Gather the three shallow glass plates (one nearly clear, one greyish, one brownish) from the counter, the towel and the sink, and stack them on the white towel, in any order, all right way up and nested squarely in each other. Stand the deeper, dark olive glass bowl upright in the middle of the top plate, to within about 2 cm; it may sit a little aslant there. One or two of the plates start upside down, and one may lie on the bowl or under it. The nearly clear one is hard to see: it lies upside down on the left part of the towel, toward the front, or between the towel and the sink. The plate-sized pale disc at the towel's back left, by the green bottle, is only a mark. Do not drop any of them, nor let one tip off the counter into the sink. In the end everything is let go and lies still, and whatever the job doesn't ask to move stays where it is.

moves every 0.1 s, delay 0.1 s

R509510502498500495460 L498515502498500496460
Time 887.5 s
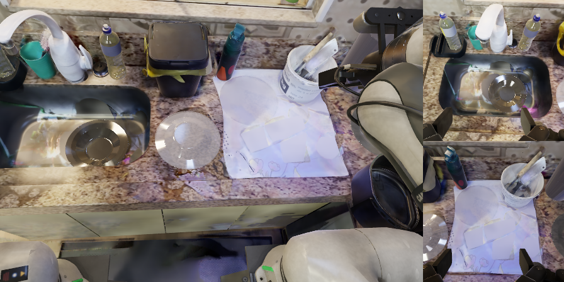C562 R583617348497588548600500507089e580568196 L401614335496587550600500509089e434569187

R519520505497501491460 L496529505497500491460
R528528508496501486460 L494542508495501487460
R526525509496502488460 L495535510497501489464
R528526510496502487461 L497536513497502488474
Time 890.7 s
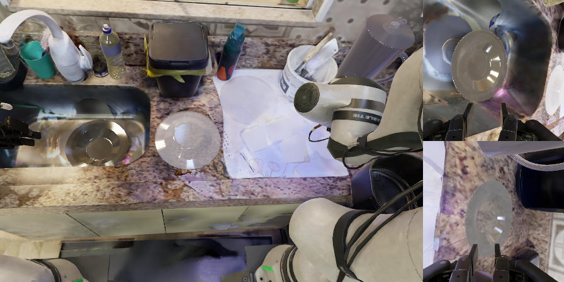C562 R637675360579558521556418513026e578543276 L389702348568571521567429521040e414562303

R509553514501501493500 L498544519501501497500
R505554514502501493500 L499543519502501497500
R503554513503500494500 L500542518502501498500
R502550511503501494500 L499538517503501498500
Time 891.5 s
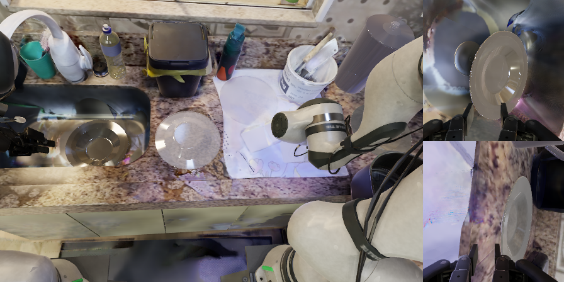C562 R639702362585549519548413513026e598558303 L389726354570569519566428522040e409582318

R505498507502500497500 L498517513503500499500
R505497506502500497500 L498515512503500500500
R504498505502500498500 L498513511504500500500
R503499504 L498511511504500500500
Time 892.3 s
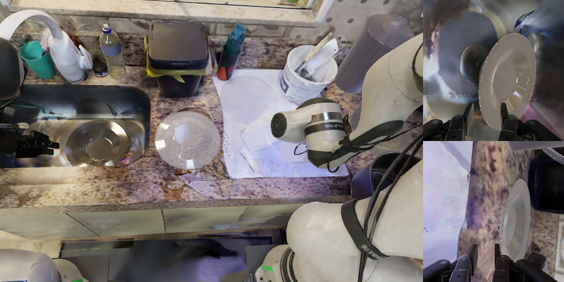C562 R640701363586547520546412511026e598560304 L389733356571568518565427521040e407588321

L498504509503500500500
L498502508503499500500
L498501508503499500500
L498500508503499500500
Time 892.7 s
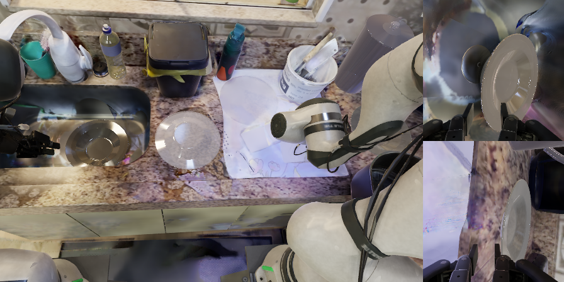C562 R640701363586547520546412511026e598560305 L389734356571568518565427521040e406589321

L498500506
L498501504
L499501502
hold
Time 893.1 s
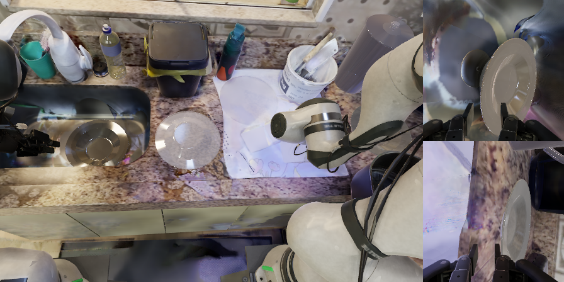C562 R640701363586547520546412511026e598560305 L389734358571568520565426520040e405590321

hold
hold
hold
hold
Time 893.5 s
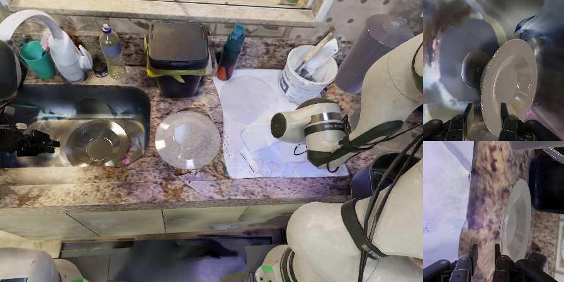C562 R640701363586547520546412511026e598560304 L389734358570568521565427520040e405590321

R508494501 L507506501
R516489503 L514513502
R523489504 L519520503
R527490504 L522524502
R528497504 L522526502
R528503504 L521526502
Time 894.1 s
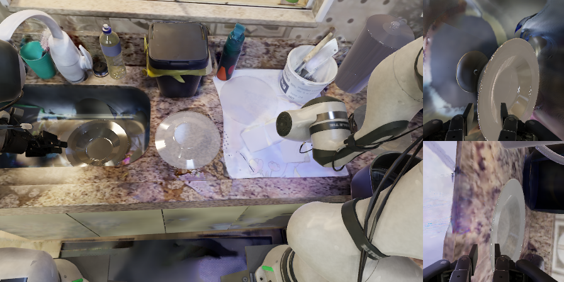C562 R647699365587545521544411509026e599560304 L395740360571567522564426520040e406592322

R527507504498499502500 L513520502
R527511505498499503500 L506513501
R518512504497499503500 L501507500
R510512503497499503500 L499504500
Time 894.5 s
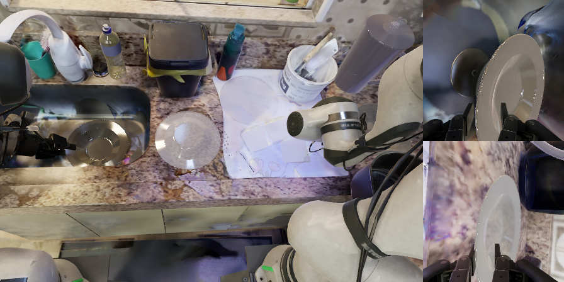C562 R655699366587544521544410509026e601560303 L398744360571567521564426520040e407595323

R504510502497499503500 L499502499
R501508502497499503500 L499502499
R500506501498499503500 L500502498500501501461
R501505501498499503500 L500502498500501501460
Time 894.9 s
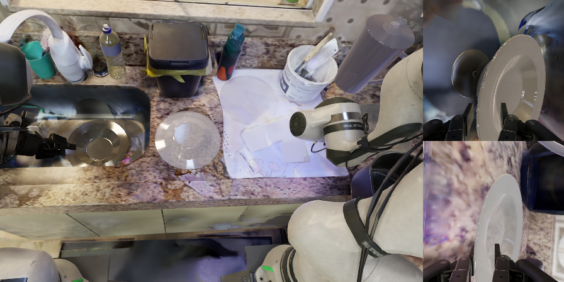C562 R655700367587545521544411509026e603561304 L398744361571568521565426520038e407595323

R501505500 L500501499500501501464
R501503500 L499500499500500501474
R500502500 L499500500500500500484
L499500499500500500484
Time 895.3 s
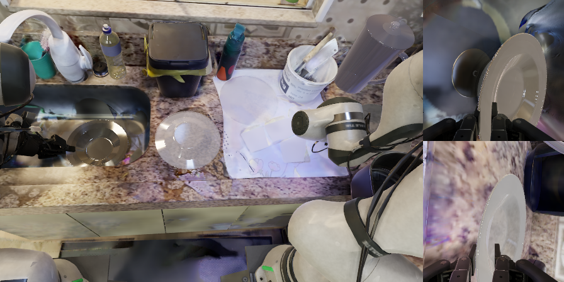C562 R656701367586547521546412511026e603561303 L398745360570568521565427519016e408595323

L499500499500500500484
hold
hold
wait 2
R500499500500501499474
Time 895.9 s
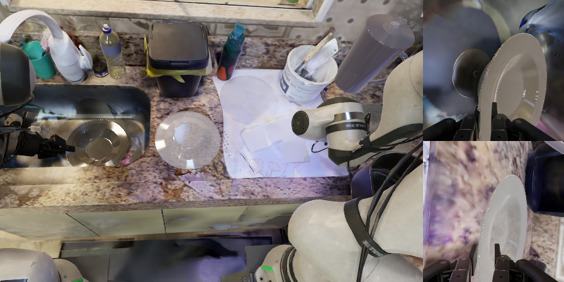C562 R656702367585548521546412511026e604561303 L398745360570568521565427519016e408595323

R501499499500501499474
R501499499500501499477
R501500499500501499487
R500501498500501500489
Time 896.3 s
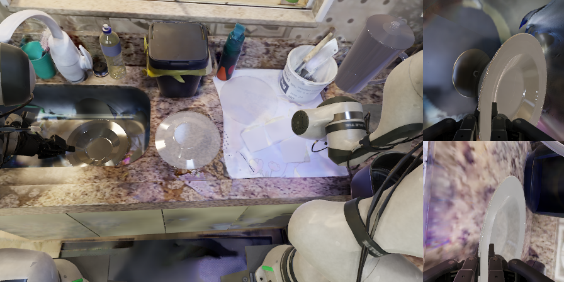C562 R656701367586547521546412511011e604561303 L398745360570568521565427519016e408595323

R500501498500501500489
R500502498500501500489
R500502498
R500502498
R500502498
R500502498
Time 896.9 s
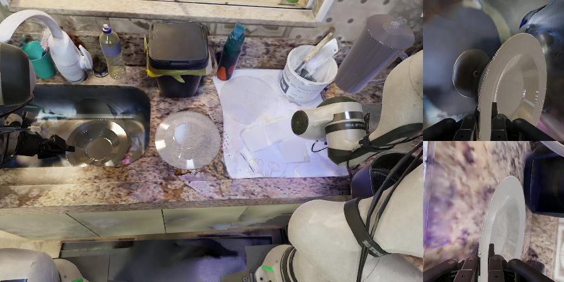C562 R656701367586547521545412511011e604561303 L398745360570568521565427519016e407595323

R500501498 L499488499
R499502498 L498476499
R498485498 L501460499501500495490
R496469498 L506445500502500491490
R492456498 L513431500503500487490
R488446498 L516423500503500484487
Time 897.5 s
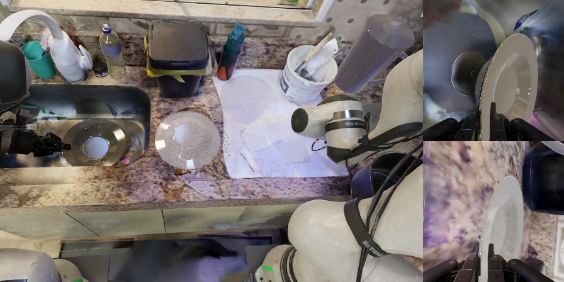C562 R656699367586547519545411510009e603560302 L397739361572566522564425518012e407592322

R478450496500497501492 L517422499502499484490
R469457493500496500495 L515424498501499486493
R470461493500495498495 L513432497500499488500
R466465494500495496495 L515430497500499488500
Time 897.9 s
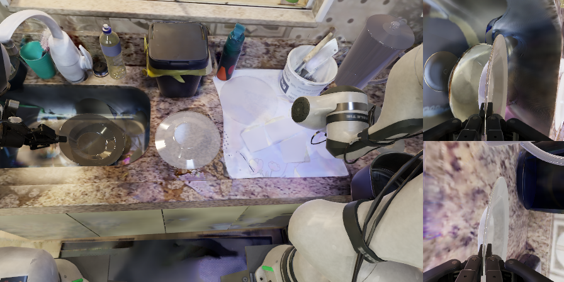C562 R650691367585550518549413510005e597554297 L398723361578558523556419514005e405583317

R462467496500495495495 L517426497501499487500
R459469497501495494495 L517425496501499487496
R457469497501494493495 L518425494501499487496
R457469497502495492495 L520426493501499488496
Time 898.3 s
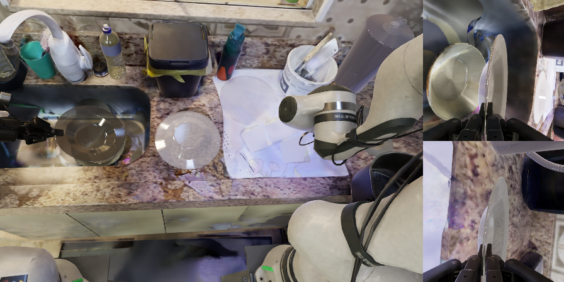C562 R638690365583552519550414512005e592552295 L401711361582552524551415513005e404575312

R459469497503495491495 L521428491500499488496
R459469497503496491495 L527431488500499489496
R458470497504496491495 L532433485500499489496
R459471498504496492495 L535436482500499490496
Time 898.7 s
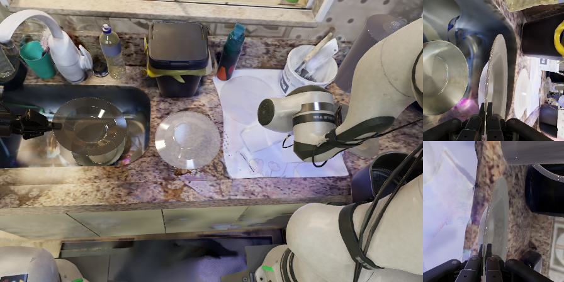C562 R623690363584551520549414514005e586551295 L404698359584547526546412511005e404567306

R459471498505496492495 L540439479500500490496
R459472498505496492495e466491488 L544440478500500491496
R461472498505496492495e467492489 L545443478500500491496
R460474499505496492495 L535453483499500493496
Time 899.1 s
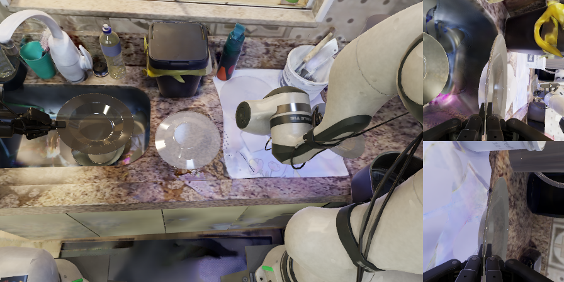C562 R608689361584550521548413515005e581550296 L413688355587542527541409510005e406559298

R460476500505496492495 L523463488499500495496
R464478501505497493495 L513471493499500497496
R463483503505497493495 L508477496
R464488505505498494495 L507479497
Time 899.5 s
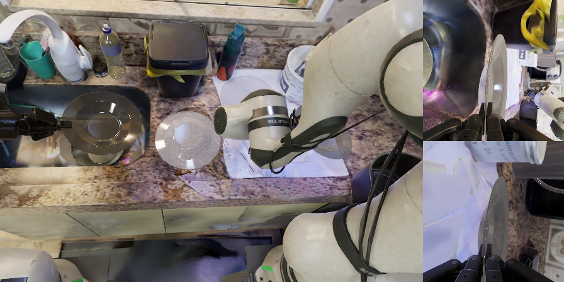C562 R595688359585548524545412516005e575551297 L418682352588539528538408509005e407555292

R467491507504498494495 L507480498498501498496
R477491508504499495495 L506481499
R482491508504499495495 L505484500
R486490508504500495495 L504489501
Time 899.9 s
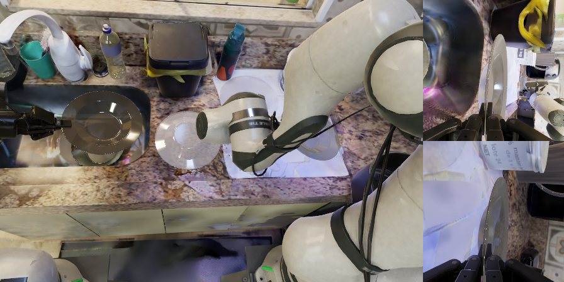C562 R584690358585547525544412516005e572553301 L419679351589538526537408511005e408553289

R486489508504499495495 L502494501
R487489508504499495495 L501499500
R488488508504499495495 L500502500
R490487508505499495495 L500503500
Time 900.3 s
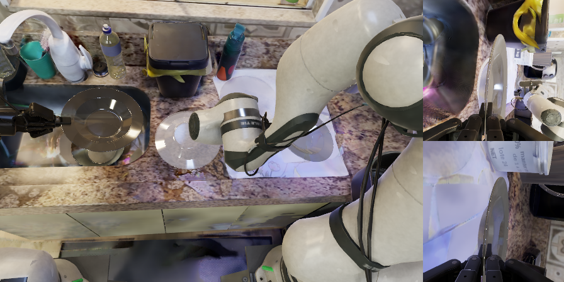C562 R581691357585547524544412516005e571555304 L420676351589538527536407511005e408551287

R491486509505499495495 L500503501
R491485509505499495495 L499503501
R492485508505499495495 L499503501
R494484508505499495495 L499503501
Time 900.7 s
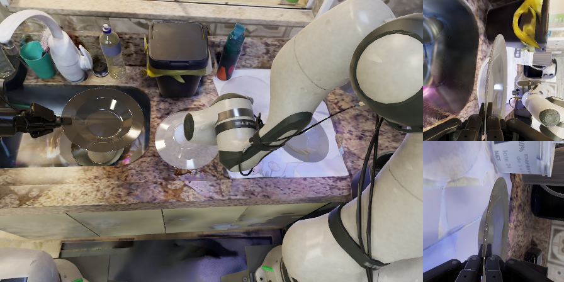C562 R578693357585547524545412516005e570557307 L420676351589538526536407511005e408551287

R497483508504498495495 L499503501
R500482508504498495495 L499503501
R501481508504498495495 L499503501
R501481509505498495495 L498502502
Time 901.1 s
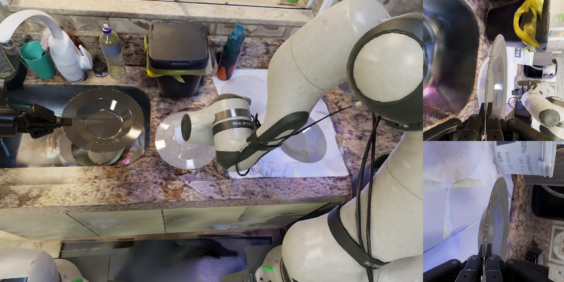C562 R576693357585547524545412516005e570558307 L420677351589538526536407511005e408552287

R501481509505498495495 L498501502
R500483508504498495495 L498500503
R500487506503498497495 L499499502
R501490505502499498495
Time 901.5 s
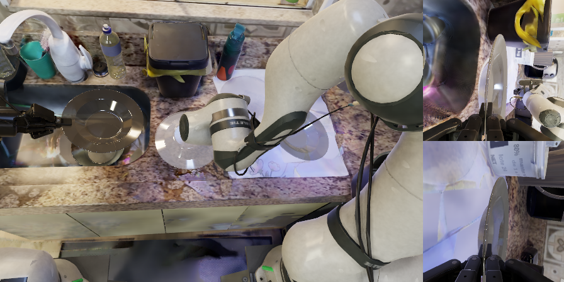C562 R576690359586543526541410514005e569558307 L420677351589538526536407511005e408552287

R502494503
R503496501
R503499500e496497496
R503501499
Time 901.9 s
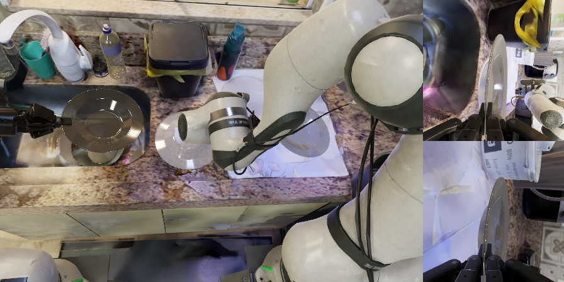C562 R576688360587542527540409513005e568557306 L420677351589538526536407511005e408552288

R502502498
R500503498
R500503498
R500503498
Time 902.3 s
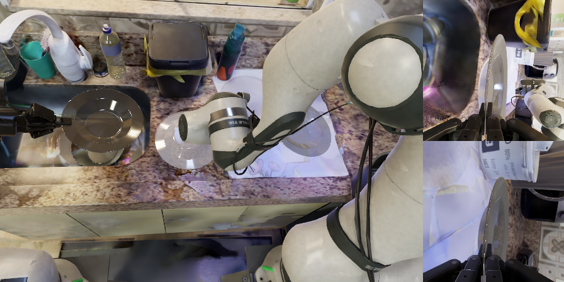C562 R577688360587541527539409513005e568557306 L420677351589538526536407511005e408552288

R500502498
hold
hold
hold
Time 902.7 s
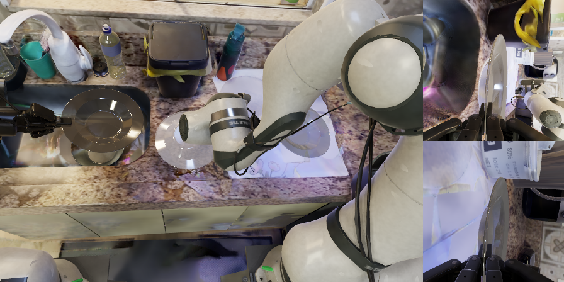C562 R577689359587542527540409513005e568557306 L420677351589538526536407511005e408552288

hold
hold
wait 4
R500513501
R499525503
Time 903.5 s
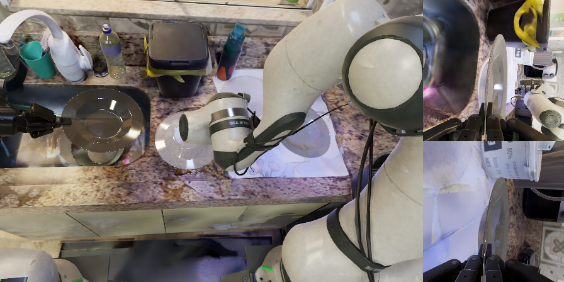C562 R577689359587542527540409513005e567557306 L420677351589538526536407511005e408552288

R499533503
R497540505
R496540506
R496538507
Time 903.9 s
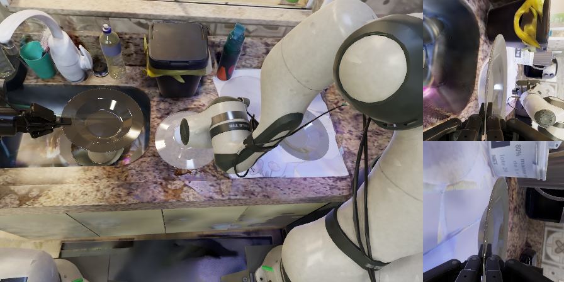C562 R577694358587543527540410515005e567559309 L420677351589538526536407511005e408552288

R497529507
R497520507
R497513506503500499495
R496512505
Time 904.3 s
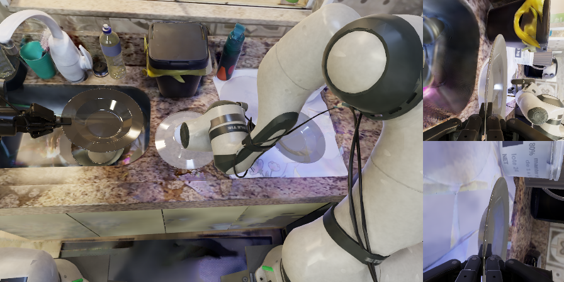C562 R577699359586543526540410515005e567564314 L420677351589538526536407511005e408552288

R496512504503500500514
R497511503502500500514
R498510501501501500514
R499508499
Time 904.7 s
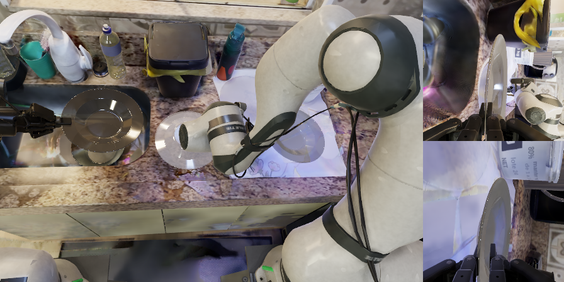C562 R577701360586542528540409513017e567566316 L420677351589538526536407511005e408552288

R500504499
hold
hold
R501497499
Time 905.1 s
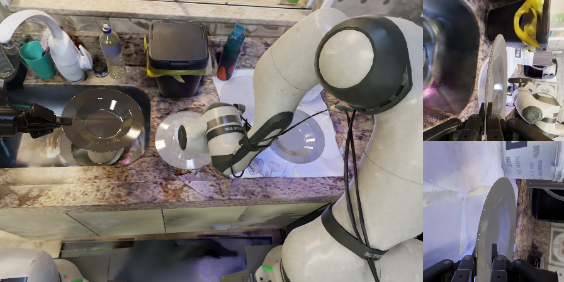C562 R576703360587542527540409512019e567568318 L420677351589537526536407511005e408552288

R501497499
R501497499
R501497499
R501497499
R501497499
R493496497
R486495495
R478494492
R473493490
R470493490500500501500
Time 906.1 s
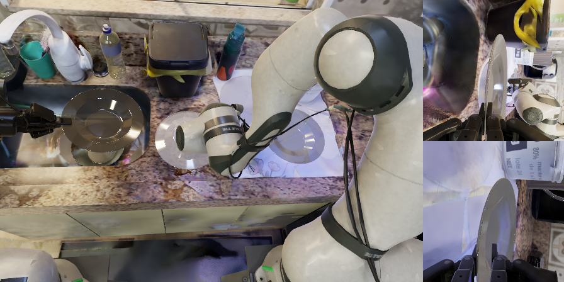C562 R574702359586542527540409513019e566568318 L420677351589537526536407511005e408552288

R469493490e483496494
R467493489498501504500e486492490
R465491489498501507500
R465487489496501510500
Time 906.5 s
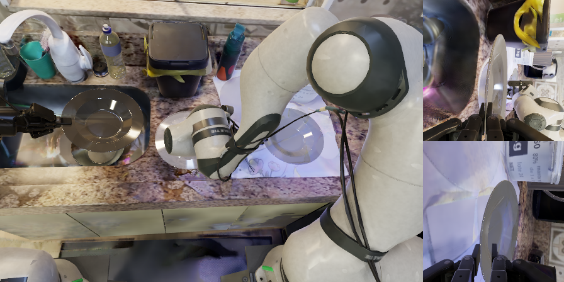C562 R565701357586543528541410513019e562567316 L420677351589537526536407511005e408552288

R467484490495501513500
R478476493494500514500 L515499501
R490468495494500513500 L530498501
R501462495495500512500 L543498501
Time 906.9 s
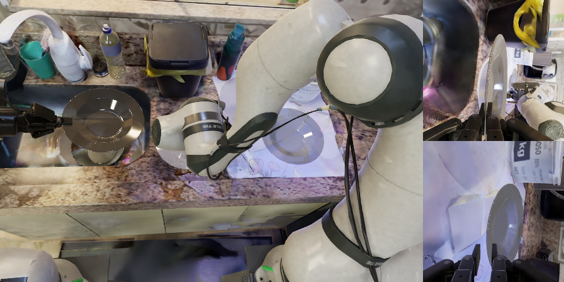C562 R555694355580554525552416515019e562560308 L422677351589536526534407511005e409552287

R505471495496499509500 L536498500
R510472495496499510500 L538499500
R514473494496498511500 L539498500500499503496
R518471495495498512500 L544498500499498503496
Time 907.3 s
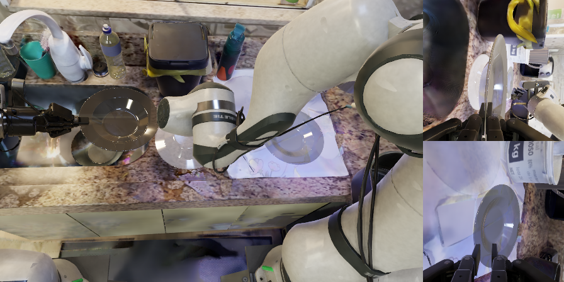C562 R557686355575562523559421517019e565550294 L434676352590535526533406510005e411550285

R516475496497498509500 L534499499499499503496
R522475498498498509500 L536499499499499503496
R527477498497498510500 L537500500499499503496
R533477500496498512500 L543500501499498503496
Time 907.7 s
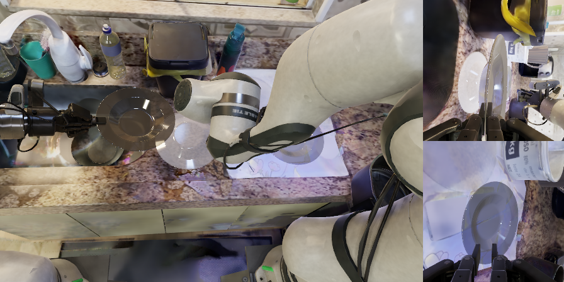C562 R563679355569569520566428520019e564544277 L446676353590534527533406510005e415548283

R528481501498498509500 L534501500499499503496
R530480503499498510500 L536501499499499504496
R530481502498497511500 L538501499499499504496
R534480503497498513500 L543501500499499503496
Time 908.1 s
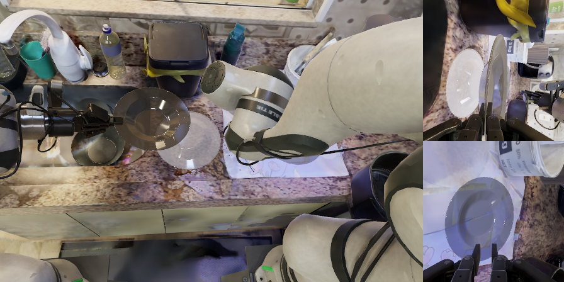C562 R572673356563576517573435522019e562541263 L457676353590534527533406510005e418548282

R527484503499498510500 L535500499499500503496
R527483504499498511500 L536501499499500503496
R527484504498497512500 L537501500499499503496
R532482504497497513500 L542501501499499503496
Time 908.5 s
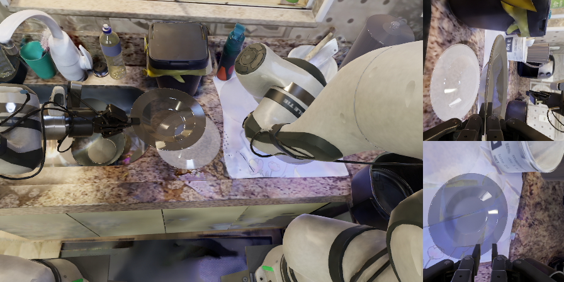C562 R581668357556581515578442523019e561541255 L468676354590534527532406510005e421547281

R524486504499497511500 L534501500499500504496
R523485505499497511500 L536501499499500504496
R524485505499497512500 L537501500500499503496
R528482506498497513500 L543501501500499503496
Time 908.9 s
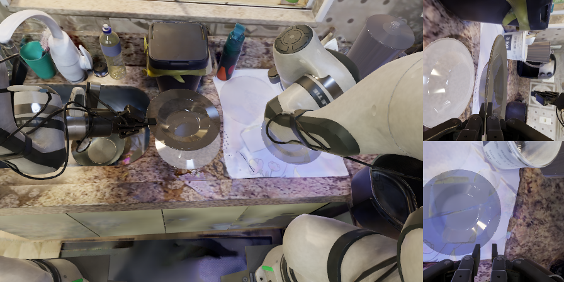C562 R591663358548587512583450525019e562541250 L479676354590534527533406511005e425547280

R521485506499498511500 L534501500500500503496
R522484509499498511500 L536502501500500504496
R523482510499497512500 L538502504500500504496
R529479511498497513500 L545502506500500503496
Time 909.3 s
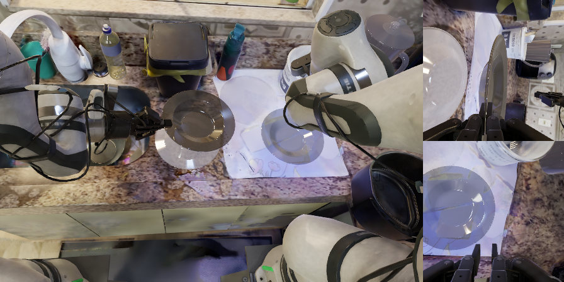C562 R600659358539592510588460526019e565541247 L490676353590534528532406512005e428547280

R523483510498498510500 L537502505500500503496
R525482510497498510500 L539504505500501503496
R526482510496498511500 L541506506500500504496
R531480511496498513500 L546508507500500504496
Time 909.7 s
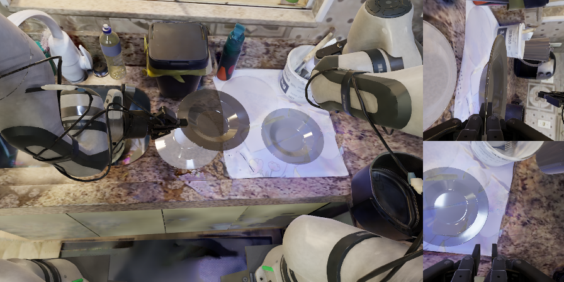C562 R609653359529595509591469527019e568541246 L501675354590534529532406511005e432547279

R525486511496499510500 L538509506500500504496
R527486513496499510500 L541510505500501503496
R528487514496498511500 L543511506500500503496
R533484515495498513500 L548511507500500503496
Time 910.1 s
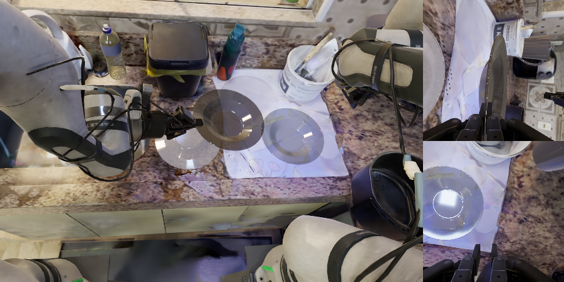C562 R618647359519598506594480528019e572541248 L514674354590533529532406511005e436548280

R528487515496499511500 L539510506500500504496
R518493514497499507500 L542510506500501504496
R508499513498499504500 L544510507500500504496
R502503511498498502500 L550510507500500503496
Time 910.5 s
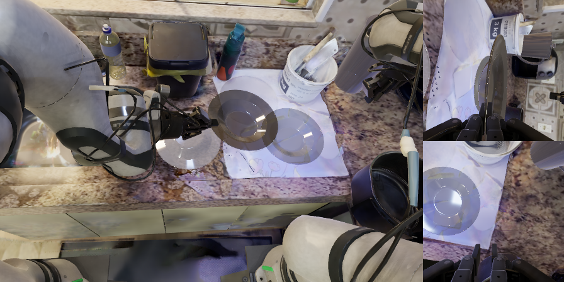C562 R625643361512599504595488528019e574540252 L524674355590534529532406511005e440550282

R500502509 L541510506500500503496
R501501508 L543511505500500504496
R501500508 L545512506500500504496
R502501507 L550511506500500504496
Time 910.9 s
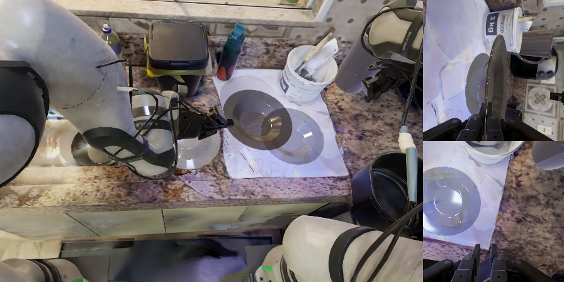C562 R624644362511599503595489530019e575540254 L536675356589534529532406512005e444552284

R502501505 L542511505500500503496
R501501503 L543514505500500503496
L545517506500500504496
L547518506500500504496
